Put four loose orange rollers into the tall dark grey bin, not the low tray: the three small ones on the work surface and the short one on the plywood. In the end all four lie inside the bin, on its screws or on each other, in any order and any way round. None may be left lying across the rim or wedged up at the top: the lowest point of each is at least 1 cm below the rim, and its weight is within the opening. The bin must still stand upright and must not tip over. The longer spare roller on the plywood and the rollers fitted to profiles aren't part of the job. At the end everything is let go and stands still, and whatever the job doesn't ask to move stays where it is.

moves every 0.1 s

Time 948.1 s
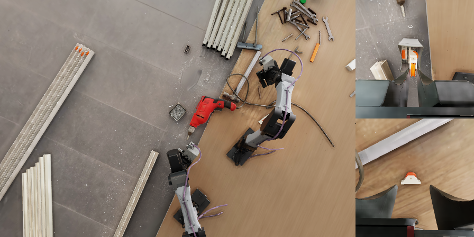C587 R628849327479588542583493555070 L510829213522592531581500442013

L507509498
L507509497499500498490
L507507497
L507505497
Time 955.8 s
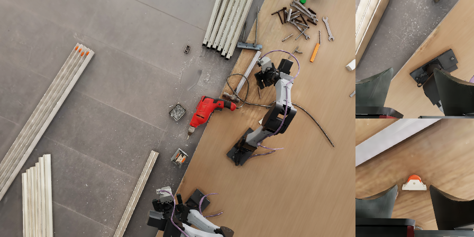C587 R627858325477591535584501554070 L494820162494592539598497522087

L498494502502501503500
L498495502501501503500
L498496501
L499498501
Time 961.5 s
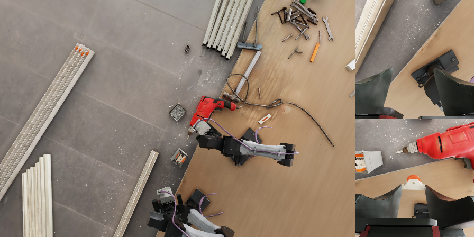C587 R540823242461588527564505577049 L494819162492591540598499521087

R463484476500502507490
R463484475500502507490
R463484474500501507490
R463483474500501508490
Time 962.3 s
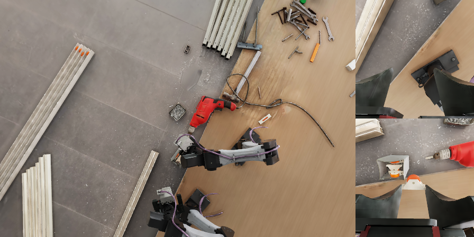C587 R519823225459588523562508578049 L494819162492591540598499521087

R462486471500499507490
R463487471500499507490
R473487480500500506490
R480495486501500505490
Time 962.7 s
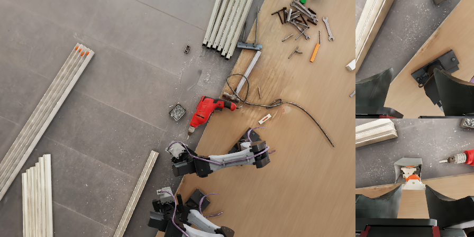C587 R510825217458588522560509579049 L494819162492591540598499521087

R484500491501500505490
R486503491501499504490
R492505493502499502490
R495507495502499500490
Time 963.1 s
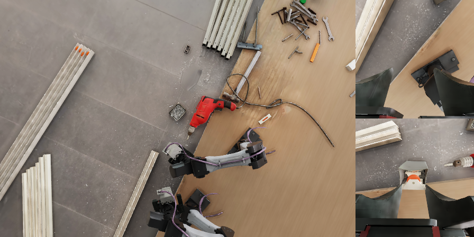C587 R507827216457588522560510579049 L494819162492591540598499521087

R497508496
R499507496
R500506497502499500490
R499505497
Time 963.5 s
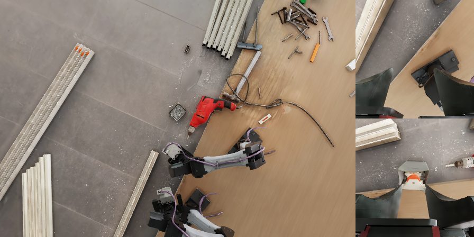C587 R506830216458588522560509579049 L494819162492591540598499521087

R499506496502499500490
R500505497
R500504497502499500490
R500501497
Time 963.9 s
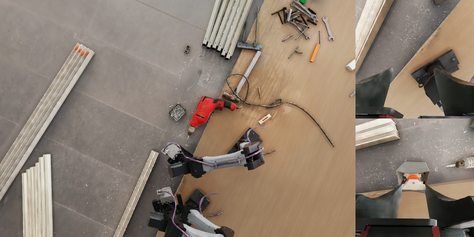C587 R506833216459589522561508579049 L494819162492591540598499521087

R500500497
R499498497
R499498496
R499498496
R499497496
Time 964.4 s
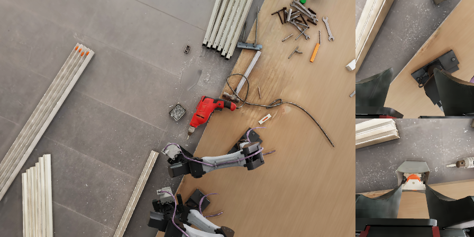C587 R506833215459589522560508580049 L494819162492591540598499521087

R499497498
R499498499
R499498500
R499498500
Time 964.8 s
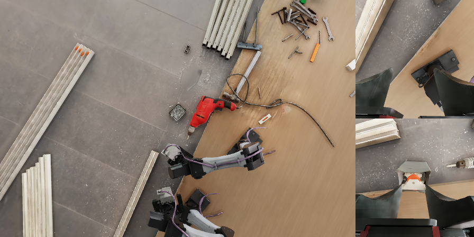C587 R506833215459588523560507580049 L494819162492591540598499521087

hold
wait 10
R499498497
R499498494500501502490
R498497491
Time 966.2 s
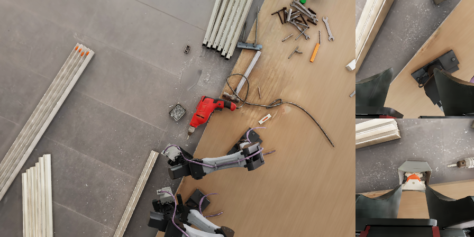C587 R506833214458588523560507580049 L494819162492591540598499521087

R498498493
R498500496
R498503497
R498505496500501499490
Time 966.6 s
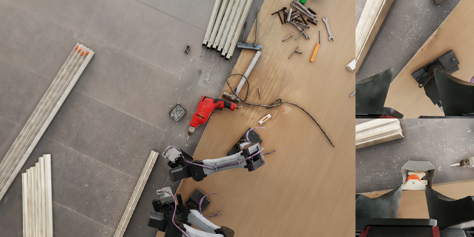C587 R506833212457587523560509579049 L494819162492591540598499521087

R500509497
R500512499501501496490
R500512500501501496490
R501512500502500496490
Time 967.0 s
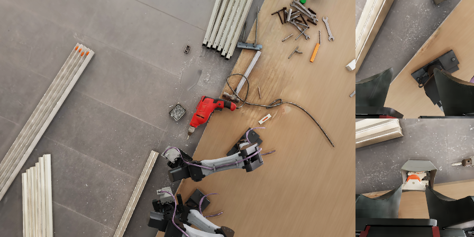C587 R506835211459588524561507579049 L494819162492591540598499521087

R501511500502500496490
R501510500501500497490
R501511500501500496490
R501512500502500496490
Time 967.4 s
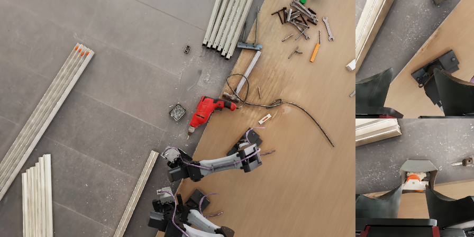C587 R506837211461589524561505579049 L494819162492591540598499521087

R501513500502500496490
R501512501502500496490
R501511501501500496490
R501511501501500496490
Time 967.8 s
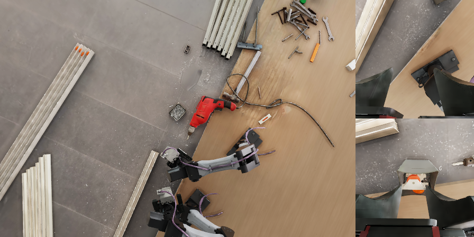C587 R506840211464590525561503579049 L494819162492591540598499521087

R501512501501500496490
R501512501501500496490
R502511501501500496490
R501509501501500497490
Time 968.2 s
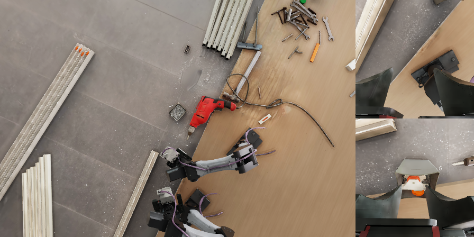C587 R506842212466590526561501579050 L494819162492591540598499521087

R501506500
R501505500501500498514
R501505500501500498507
R501505500
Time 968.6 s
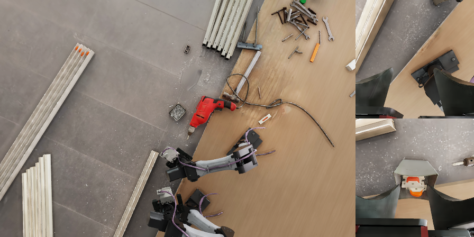C587 R506843212466590526561500579057 L494819162492591540598499521087

R501505500
R501504500
hold
hold
